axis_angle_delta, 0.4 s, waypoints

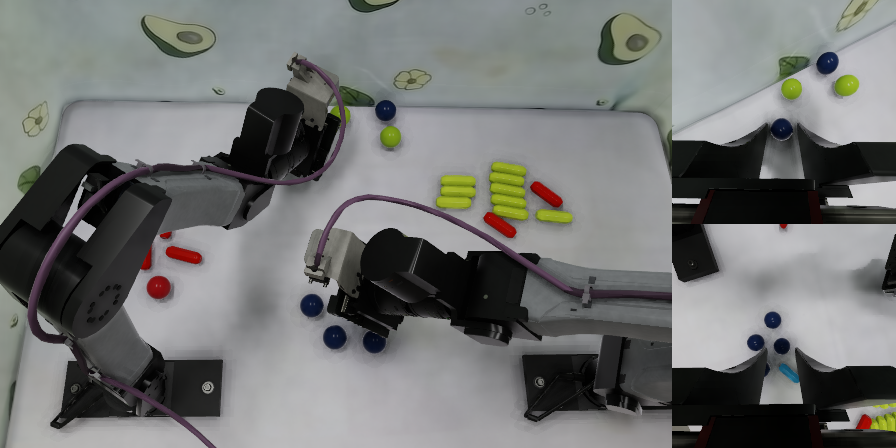R 109 29 66, 20 67 -71, 96 -29 0, 44. L 363 82 25, 71 -42 -57, -50 -86 0, 46. Camera -52 54 819, 33 -1 -94, -1 -100 0

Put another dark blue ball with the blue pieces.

right position: 1.0 -2.0 1.5; rotation: 0.94 0.11 -0.32 0.5; gripper: 4.4
left position: 0.0 0.0 -0.2; rotation: 0.39 0.58 0.72 0.3; gripper: 0.2
